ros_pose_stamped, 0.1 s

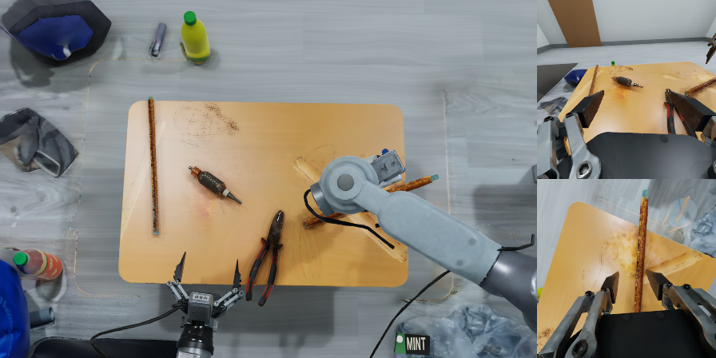R 569 -82 78, 17 -22 -96, -88 -47 -5, 48. L 425 223 110, 96 -11 -26, -12 -99 -1, 101. Camera 296 116 1365, 22 0 -98, 2 -100 1
right_pose: {position: {x: 0.5693, y: -0.0817, z: 0.0779}, orientation: {x: 0.847, y: -0.512, z: 0.132, w: 0.052}}
right_gripper: {position: 0.0478}
left_pose: {position: {x: 0.4253, y: 0.2232, z: 0.1103}, orientation: {x: 0.792, y: -0.049, z: 0.607, w: 0.031}}
left_gripper: {position: 0.1014}

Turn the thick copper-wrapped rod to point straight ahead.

right_pose: {position: {x: 0.5649, y: -0.0880, z: 0.0738}, orientation: {x: 0.837, y: -0.530, z: 0.123, w: 0.060}}
right_gripper: {position: 0.0484}
